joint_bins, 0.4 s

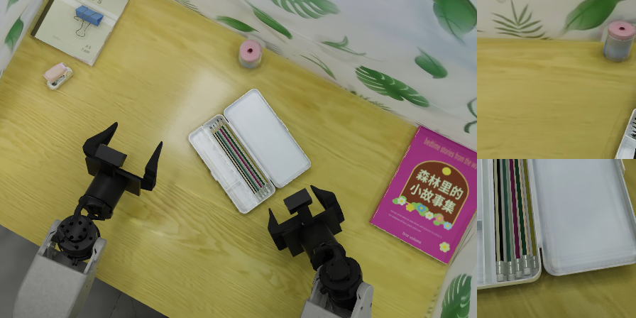R joints 13 -9 9 117 34 -43 58, 452 -63 99, 44 54 -71, 79 -61 3, 89. L joints -32 4 3 -127 3 27 1, 438 253 147, 93 1 -37, 0 -100 -1, 89. Camera 395 25 1092, 9 4 -99, 41 -91 0

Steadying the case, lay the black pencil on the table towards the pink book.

115 125 137 122 158 116 171 252 128 128 128 128 128 128 128 253
